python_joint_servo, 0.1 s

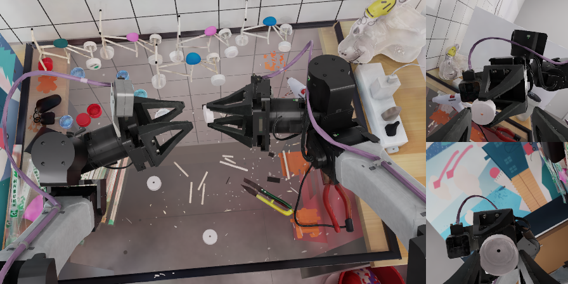R joints 11 92 52 21 -69 104, 345 -1 255, 15 98 -11, -54 -2 -84, 29. L joints -3 91 37 72 71 -44, 332 55 284, 26 -96 10, -87 -19 45, 49. Camera 56 28 853, 38 -3 -93, -8 -100 0
right.servo_j([0.197, 1.608, 0.915, 0.364, -1.203, 1.817])
right.gripper.move(0.029)
left.servo_j([-0.052, 1.593, 0.643, 1.263, 1.240, -0.767])
left.gripper.move(0.049)

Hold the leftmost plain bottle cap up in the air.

right.servo_j([0.191, 1.571, 0.914, 0.383, -1.231, 1.819])
right.gripper.move(0.022)
left.servo_j([-0.059, 1.599, 0.634, 1.256, 1.219, -0.752])
left.gripper.move(0.048)
